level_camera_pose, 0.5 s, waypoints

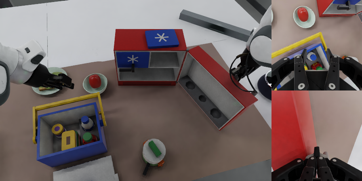R 417 574 430, 1 100 -4, 93 1 37, 0. L -259 534 371, 35 89 29, 93 -32 -17, 51. Camera 834, 0 83 55, 100 0 0
R604644358501600496593501537000 L435634343535589529593468483051

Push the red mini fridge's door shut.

R588644342498600503595501531000 L435633343535589529593468483050
